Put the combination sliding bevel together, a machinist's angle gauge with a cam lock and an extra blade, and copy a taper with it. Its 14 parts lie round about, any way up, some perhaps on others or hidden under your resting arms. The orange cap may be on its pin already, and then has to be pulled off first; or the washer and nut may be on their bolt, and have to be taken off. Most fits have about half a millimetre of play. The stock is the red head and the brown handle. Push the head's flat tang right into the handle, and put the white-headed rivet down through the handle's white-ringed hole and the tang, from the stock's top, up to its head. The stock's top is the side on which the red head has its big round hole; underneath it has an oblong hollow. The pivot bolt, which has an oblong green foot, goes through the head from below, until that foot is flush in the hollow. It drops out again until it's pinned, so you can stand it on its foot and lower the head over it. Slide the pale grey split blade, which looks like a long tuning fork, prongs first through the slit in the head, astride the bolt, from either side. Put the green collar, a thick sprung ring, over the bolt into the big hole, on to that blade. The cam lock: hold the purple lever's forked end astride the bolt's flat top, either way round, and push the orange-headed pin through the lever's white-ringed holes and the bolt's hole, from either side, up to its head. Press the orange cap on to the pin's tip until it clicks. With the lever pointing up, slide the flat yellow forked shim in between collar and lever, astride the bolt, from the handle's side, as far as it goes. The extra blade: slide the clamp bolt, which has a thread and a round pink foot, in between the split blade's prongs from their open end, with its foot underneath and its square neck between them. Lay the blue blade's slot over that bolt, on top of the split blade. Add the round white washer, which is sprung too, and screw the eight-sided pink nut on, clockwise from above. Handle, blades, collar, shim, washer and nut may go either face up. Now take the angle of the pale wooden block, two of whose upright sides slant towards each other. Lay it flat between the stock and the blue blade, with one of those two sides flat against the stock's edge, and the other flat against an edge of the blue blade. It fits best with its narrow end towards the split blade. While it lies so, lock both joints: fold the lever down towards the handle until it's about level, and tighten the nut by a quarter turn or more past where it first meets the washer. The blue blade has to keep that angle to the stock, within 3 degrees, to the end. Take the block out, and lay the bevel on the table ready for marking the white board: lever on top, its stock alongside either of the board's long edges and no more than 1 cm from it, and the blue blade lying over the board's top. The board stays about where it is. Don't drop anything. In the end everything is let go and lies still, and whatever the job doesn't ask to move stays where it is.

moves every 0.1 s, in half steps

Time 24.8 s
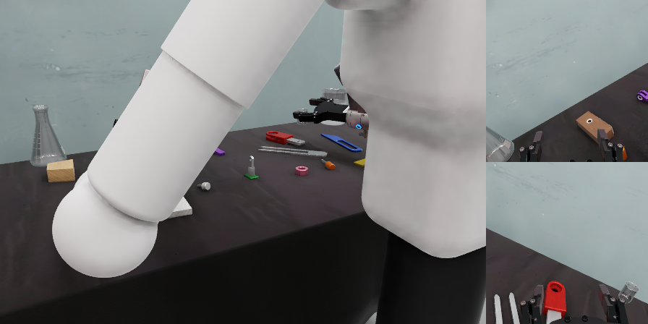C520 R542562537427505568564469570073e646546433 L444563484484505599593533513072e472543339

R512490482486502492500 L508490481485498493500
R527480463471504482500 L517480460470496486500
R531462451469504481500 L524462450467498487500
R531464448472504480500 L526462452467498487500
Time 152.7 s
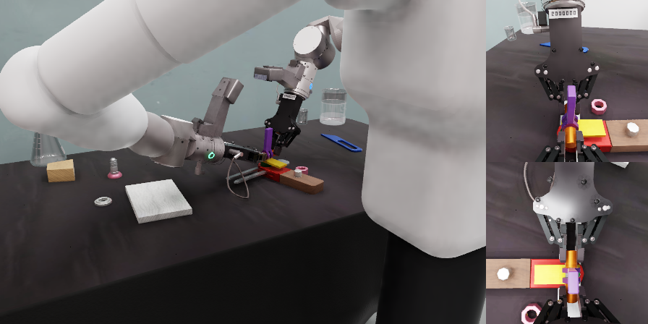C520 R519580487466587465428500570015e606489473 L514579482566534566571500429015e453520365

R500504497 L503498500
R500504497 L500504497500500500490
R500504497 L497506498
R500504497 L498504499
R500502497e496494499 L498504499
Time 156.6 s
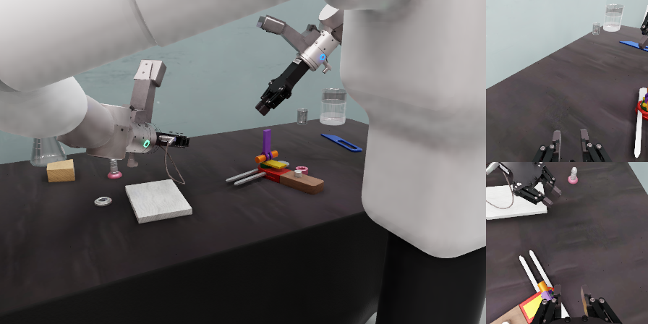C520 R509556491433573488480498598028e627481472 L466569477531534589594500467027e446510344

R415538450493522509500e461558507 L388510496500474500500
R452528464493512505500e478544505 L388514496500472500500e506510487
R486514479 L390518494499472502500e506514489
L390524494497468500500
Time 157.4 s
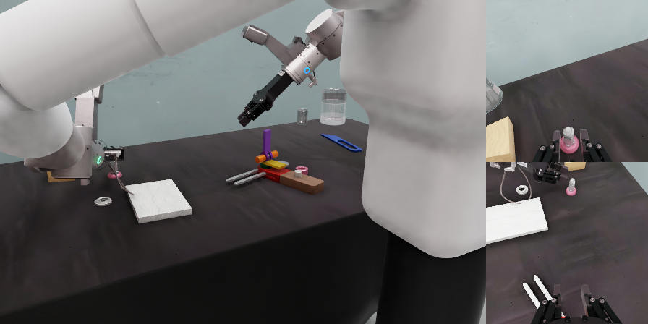C520 R500560485430571491487500599028e623488473 L428578479497534594600500503027e448515346

L495516503
L498504499
hold
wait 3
L501514506500496500500
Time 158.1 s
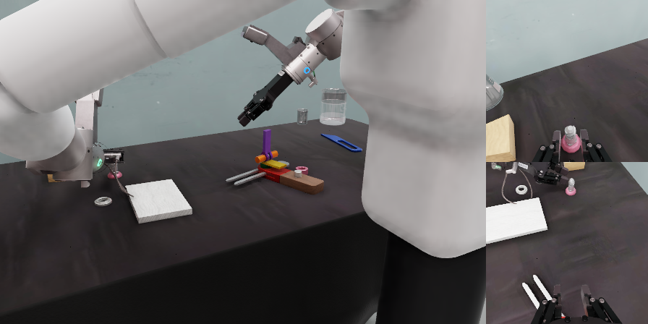C520 R500560485430571491487500599028e623488473 L428579479496534594600500505027e448516347

L498522512500494500500
L503522512
L501514508500498500500
L499512507
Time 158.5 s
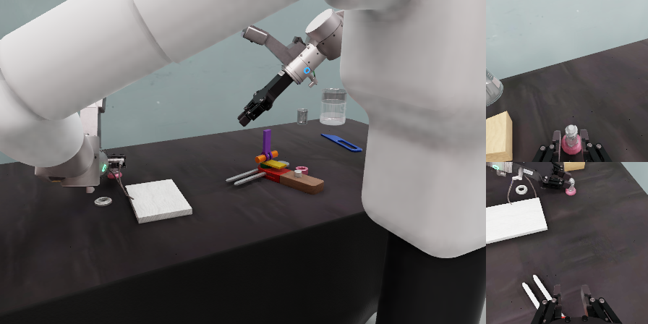C520 R500560485430571491487500599028e623488473 L427583481493534594600500508027e450519350

L501512508
L501514508
L501514508
L501512508
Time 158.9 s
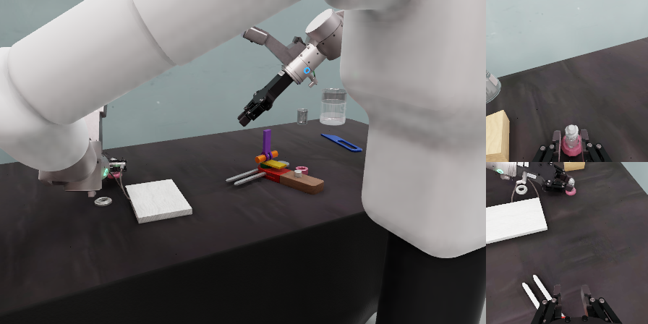C520 R500560485430571491487500599028e623488473 L427585483493534594600499508027e451520352

L502508507
L502502504
hold
hold
hold
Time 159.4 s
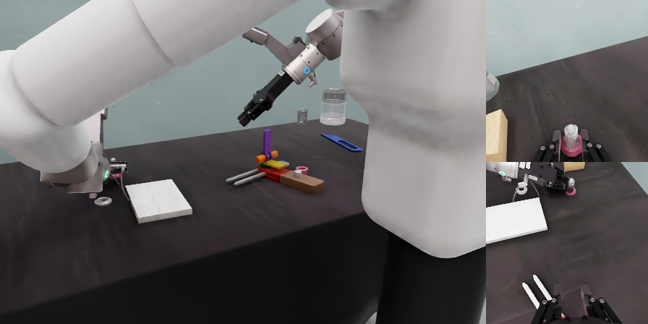C520 R500560485430571491487500599028e623488473 L427586483493535594600499508027e451521353

L500498500500498500472
L500498500500498500472
L503500500500500500484
L500500500500500500485
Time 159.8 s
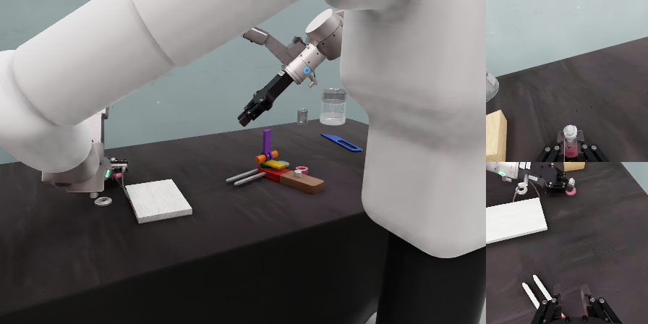C520 R500560485430571491487500599028e623488473 L428586483493534594600500508016e451521353

L500500500500500500485
L498470499
L498440499
L498448503
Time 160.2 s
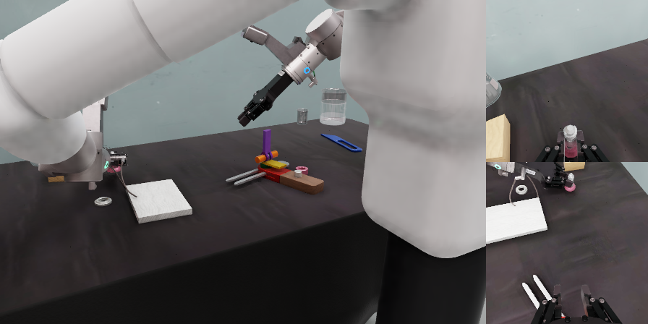C520 R500560485430571491487500599028e623488473 L428581483493535593600500508016e450518351

L499474504
hold
hold
hold
hold
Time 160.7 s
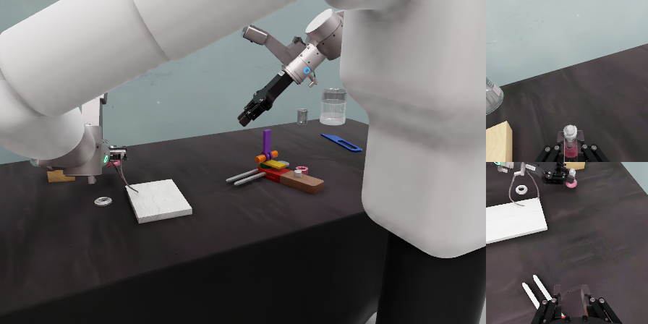C520 R500560485430571491487500599028e623488473 L428579483493534594600500508016e449517350

R497510539501484498519 L541492487500496500490
R496520579502470497519 L582486471500492500490
R518536599507466495512 L617492465500496497490
R539548582506460492500 L620500462498498499490
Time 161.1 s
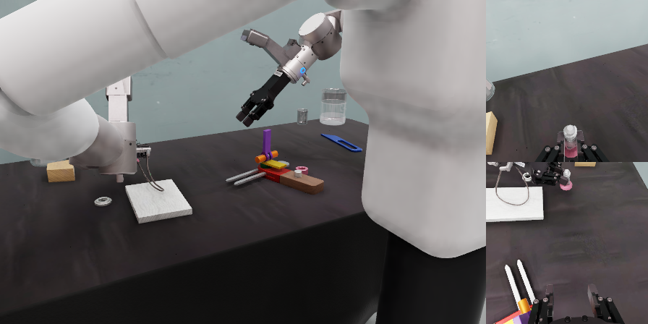C520 R502564498435572476464499593046e613489473 L442576478487534593599500514016e449516344

R565554544505458491500 L615504461500498500490
R580554512505458491500 L614508463501496498490
R583546476503462492500 L614514463500496497490
R580538454502466494500 L615516464500496497490
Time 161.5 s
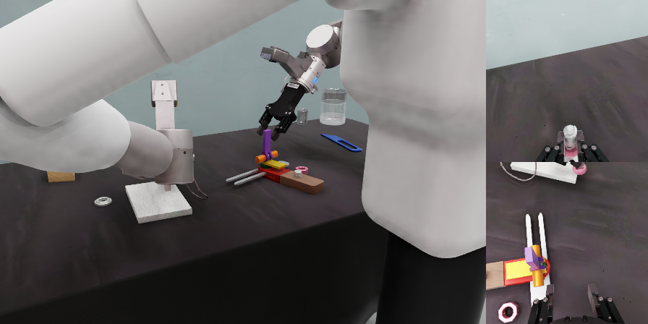C520 R518573498448576461438499579047e608494473 L463577470482534592598501519016e450519341

R555538450499474494500 L615520464500496497490
R528544461500486497500 L615526464500496497490
R507528475500494500500 L613536464500496497490e539560506
R506514487 L609546466499496494490e549566506
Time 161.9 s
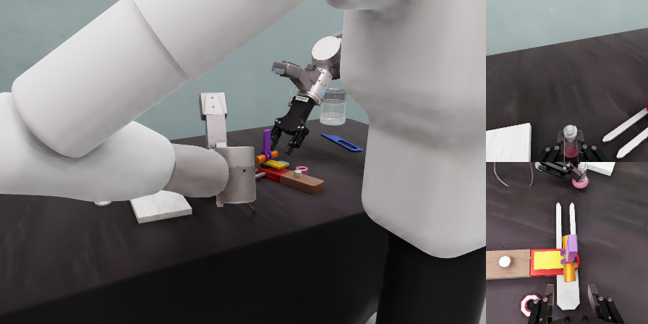C520 R523579492453577456431500573047e611495473 L484582463478533592597501523016e456528343

L566534478498496496490
L525514492
hold
hold
